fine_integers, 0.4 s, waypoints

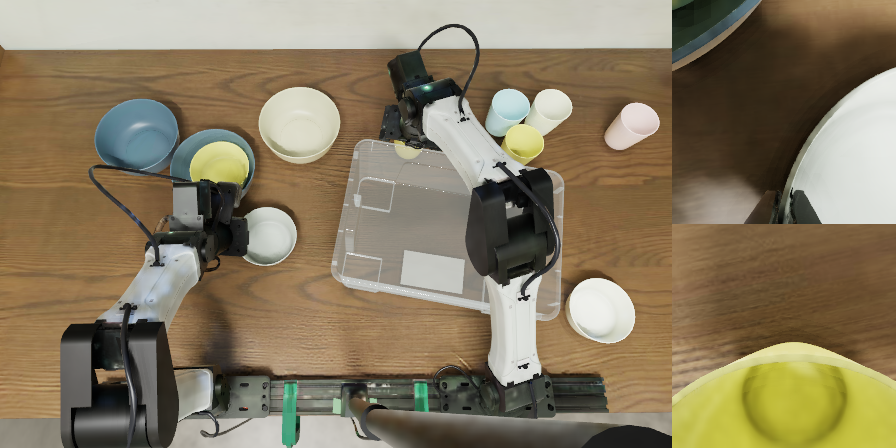R 508 -122 61, 32 -7 -95, -20 -98 1, 75. L 304 225 44, 42 -20 -88, -12 -98 16, 5. Camera 25 40 904, 32 -1 -95, 0 -100 1
50788,-12228,6084,30419,-3131,5093,7479,30421,22457,4394,28802,-1256,6579,535

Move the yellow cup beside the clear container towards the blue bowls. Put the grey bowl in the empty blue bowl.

51095,-12255,10234,30430,-2884,5118,5766,30251,22965,5982,28886,-1211,6144,0
